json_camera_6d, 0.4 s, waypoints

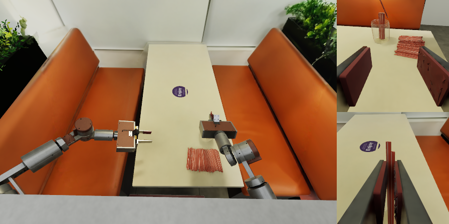R 229 26 852, 1 -48 88, 100 3 0, 6. L -99 128 827, 94 9 32, 13 79 -60, 45. Base. Camera 921, 1 -60 -80
{"right": {"position": [0.229, 0.026, 0.852], "rotation": [0.024, -0.879, -0.477, 1.000, 0.025, 0.004], "gripper": 0.006}, "left": {"position": [-0.099, 0.128, 0.827], "rotation": [0.302, -0.606, -0.736, 0.129, 0.790, -0.599], "gripper": 0.045}, "base": [0.000, 0.000, 0.000]}

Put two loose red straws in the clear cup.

{"right": {"position": [0.223, 0.017, 0.859], "rotation": [0.023, -0.853, -0.522, 1.000, 0.025, 0.004], "gripper": 0.004}, "left": {"position": [-0.099, 0.128, 0.827], "rotation": [0.301, -0.601, -0.740, 0.127, 0.795, -0.593], "gripper": 0.045}, "base": [0.000, 0.000, 0.001]}
